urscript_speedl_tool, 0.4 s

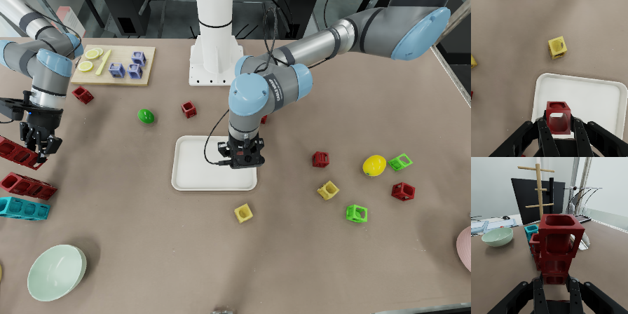R -610 601 259, -38 57 -73, -89 0 46, 45. L 41 601 274, 1 100 1, -99 1 -13, 45. Camera 700, 4 91 41, 100 -5 0

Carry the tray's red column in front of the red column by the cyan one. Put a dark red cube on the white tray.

speedl(in_tool([0.000, 0.000, 0.000, 0.00, 0.00, 0.00]), a=5) # right
rq_move(240) # right
speedl(in_tool([-0.013, 0.071, -0.016, 0.01, 0.00, 0.08]), a=5) # left
rq_move(240) # left
